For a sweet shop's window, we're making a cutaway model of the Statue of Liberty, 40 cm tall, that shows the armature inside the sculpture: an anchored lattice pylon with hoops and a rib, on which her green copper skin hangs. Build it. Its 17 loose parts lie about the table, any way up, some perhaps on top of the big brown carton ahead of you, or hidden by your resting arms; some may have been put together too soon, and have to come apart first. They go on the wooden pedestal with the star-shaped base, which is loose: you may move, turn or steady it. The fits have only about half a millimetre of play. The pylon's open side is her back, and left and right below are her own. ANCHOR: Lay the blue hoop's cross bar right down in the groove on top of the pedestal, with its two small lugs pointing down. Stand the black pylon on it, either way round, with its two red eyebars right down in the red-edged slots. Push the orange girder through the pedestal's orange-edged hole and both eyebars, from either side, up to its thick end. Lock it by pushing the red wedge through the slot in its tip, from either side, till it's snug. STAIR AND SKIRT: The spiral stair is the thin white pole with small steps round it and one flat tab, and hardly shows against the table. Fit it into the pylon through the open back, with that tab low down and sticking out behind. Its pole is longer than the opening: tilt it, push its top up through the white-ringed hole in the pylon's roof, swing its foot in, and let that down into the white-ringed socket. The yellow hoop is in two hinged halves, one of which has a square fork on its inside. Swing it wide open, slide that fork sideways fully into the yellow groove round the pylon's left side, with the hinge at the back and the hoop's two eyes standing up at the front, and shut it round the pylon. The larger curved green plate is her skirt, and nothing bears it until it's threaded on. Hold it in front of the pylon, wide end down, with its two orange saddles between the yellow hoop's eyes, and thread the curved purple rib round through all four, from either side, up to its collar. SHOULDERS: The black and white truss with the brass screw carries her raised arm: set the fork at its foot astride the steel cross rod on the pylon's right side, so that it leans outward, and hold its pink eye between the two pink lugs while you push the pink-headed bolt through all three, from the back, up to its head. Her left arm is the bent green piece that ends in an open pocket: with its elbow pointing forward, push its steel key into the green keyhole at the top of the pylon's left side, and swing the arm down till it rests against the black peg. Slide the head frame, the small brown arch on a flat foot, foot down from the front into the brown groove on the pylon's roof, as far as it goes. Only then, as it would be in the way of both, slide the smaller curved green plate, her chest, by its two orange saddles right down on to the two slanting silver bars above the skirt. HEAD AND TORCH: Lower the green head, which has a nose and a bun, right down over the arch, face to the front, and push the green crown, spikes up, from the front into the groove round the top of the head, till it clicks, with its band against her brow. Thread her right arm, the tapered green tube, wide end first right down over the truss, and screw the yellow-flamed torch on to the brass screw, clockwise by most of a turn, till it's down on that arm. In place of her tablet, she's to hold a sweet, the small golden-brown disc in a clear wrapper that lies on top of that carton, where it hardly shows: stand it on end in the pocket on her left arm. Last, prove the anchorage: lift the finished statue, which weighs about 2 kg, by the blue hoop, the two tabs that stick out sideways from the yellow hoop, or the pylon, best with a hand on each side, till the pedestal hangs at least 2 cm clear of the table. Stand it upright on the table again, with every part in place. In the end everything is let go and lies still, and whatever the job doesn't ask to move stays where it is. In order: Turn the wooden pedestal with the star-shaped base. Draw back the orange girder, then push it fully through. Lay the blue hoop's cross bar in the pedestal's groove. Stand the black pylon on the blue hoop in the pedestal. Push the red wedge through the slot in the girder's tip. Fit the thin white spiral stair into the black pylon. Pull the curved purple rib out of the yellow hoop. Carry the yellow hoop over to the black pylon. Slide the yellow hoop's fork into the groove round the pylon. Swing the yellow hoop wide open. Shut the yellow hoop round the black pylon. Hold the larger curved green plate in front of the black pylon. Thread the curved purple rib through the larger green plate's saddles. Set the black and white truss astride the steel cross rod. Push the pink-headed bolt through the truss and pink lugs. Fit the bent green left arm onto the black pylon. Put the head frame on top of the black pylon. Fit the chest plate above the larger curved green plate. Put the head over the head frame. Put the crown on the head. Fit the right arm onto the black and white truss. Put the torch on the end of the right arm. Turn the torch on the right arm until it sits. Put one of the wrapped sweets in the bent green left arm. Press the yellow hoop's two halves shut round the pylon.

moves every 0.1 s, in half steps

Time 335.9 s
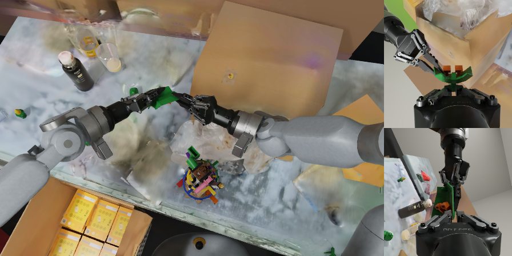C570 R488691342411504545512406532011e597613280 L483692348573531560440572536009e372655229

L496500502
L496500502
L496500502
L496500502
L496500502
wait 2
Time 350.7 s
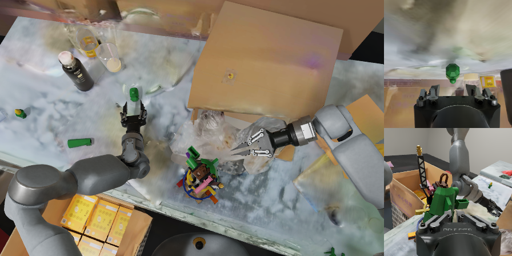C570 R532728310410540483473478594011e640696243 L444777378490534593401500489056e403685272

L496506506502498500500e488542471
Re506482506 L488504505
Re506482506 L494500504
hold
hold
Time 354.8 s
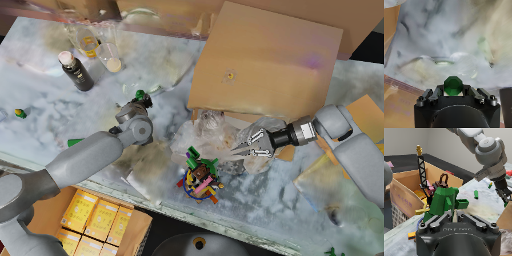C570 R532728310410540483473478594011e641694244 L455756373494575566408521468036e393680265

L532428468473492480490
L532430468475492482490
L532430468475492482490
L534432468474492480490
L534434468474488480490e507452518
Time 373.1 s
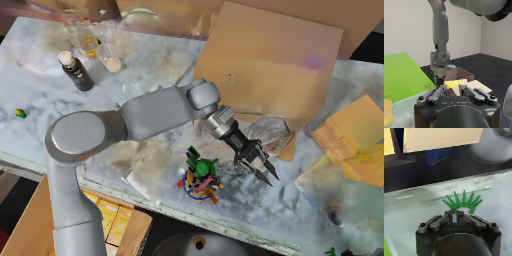C570 R634790233507599511413501549009e648630201 L558705282567526430427505432025e439646294

R498456498 L500500502
R486440507498510502492
R475436514494520504492 Le492516501
R462438525492526507492 Le492518501
R456442529492530507492
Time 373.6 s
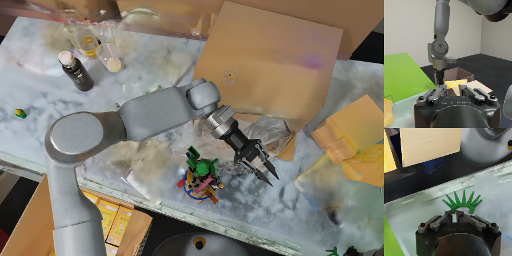C570 R629776234504600503422501563009e643621195 L558705283567526430427505432025e438648294

R450446532493530509492e487482489
R448448532493530511492e489486493
R471468520496516506492
R471468520495516508492
R459458519491526515492 Le494514500
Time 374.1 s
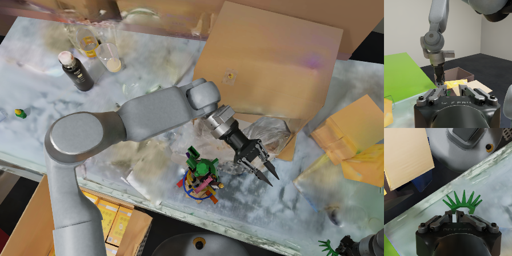C570 R618766238495600495440501580009e641618192 L558705283567526430427505432025e438648294

R474468526497516508492 Le492516501
R475468522497516510492
R458456523493524519492
R477466522497514512492
R478468524497512514492
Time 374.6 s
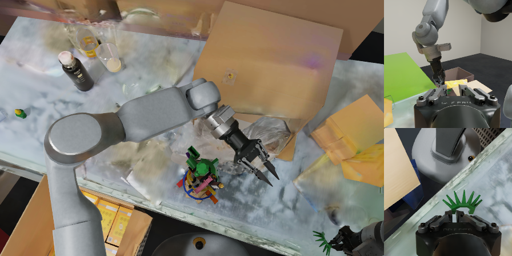C570 R609757242481598492454498589009e640618190 L558705283567526430427505432025e437650294

R461456521494520523492
R477468522497514512492e494490500
R477468520499512514492e494488500 Le494514500
R459456519496516524492 Le494514500
R479468518497512516492
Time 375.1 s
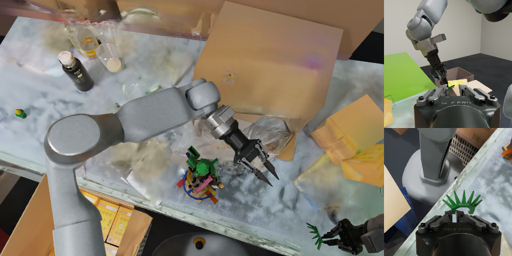C570 R599747247462592491467495594009e639616189 L558705283567526430427505432025e436652294

R477468522501510518492
R459456521500512530492
R477468516499508520492
R479470518501508520492
R457456521502508530492
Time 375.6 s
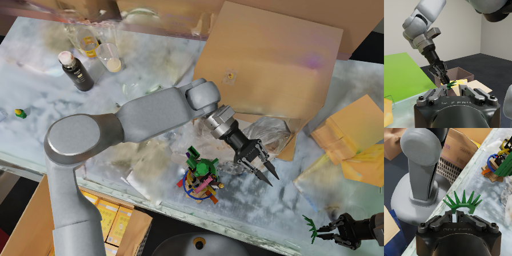C570 R590738251442581496478489597009e639617188 L558705283567526430427505432025e436652294

R475470514501506518491
R475470516503504520491
R459456521506506532491e511528483 Le496512500
R475472514504504522491e511532479 Le494514500
R473470516508502522491
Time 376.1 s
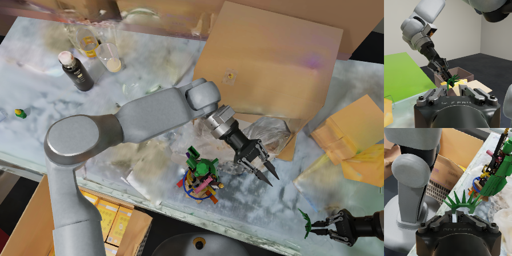C570 R582729255426567500484482597009e641621186 L558705283567526430427505432025e435654294

R460456523510502531491
R475472516505502520491
R479478512505502518491e511540479 L498500498
R473468514510502523491e512550475
R471468516512500523491
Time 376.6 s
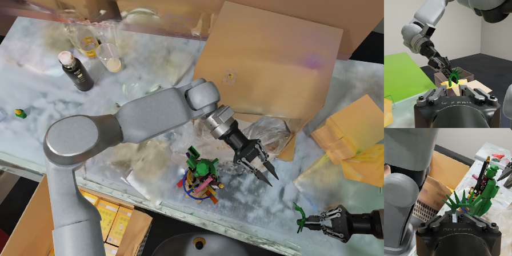C570 R574721258413549506491473596009e643629184 L558705283567526430427505432025e435654293

R485482509505500512491
R488486507503500510491
R487484509505500512491e507540481
R485484509507500512491e507542481
R489484509505500510491
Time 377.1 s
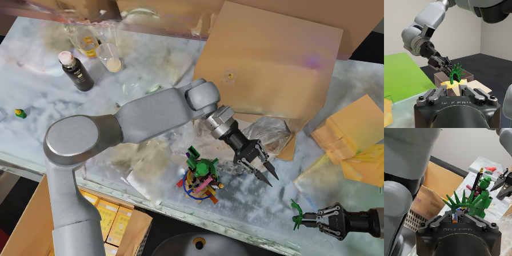C570 R570717260409540507494469595009e645636182 L558705282567526430427505432025e435654293

R490488507503500508491
R492492505502500506491e503528486
R492490505504500506491e501534482
R492488507504500506491 Le498512500
R492490507502500506491 Le498512500
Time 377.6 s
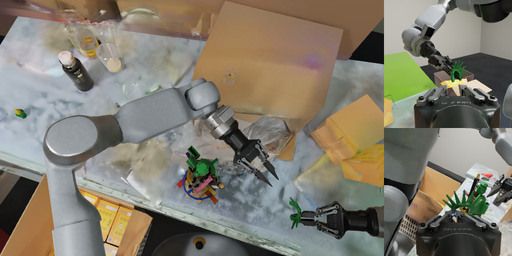C570 R568715261407535508495466594009e645641180 L558705283567526430427505432025e435654293

R494494504
R498496502e499524486
Re499524484
R500496502
hold
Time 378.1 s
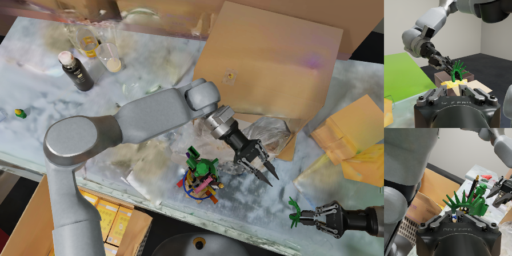C570 R568715261406534508496466594009e646644178 L558705283567526430427505432025e434655293

hold
hold
L517498479
L531496462500502498500
L531494460
L526498468
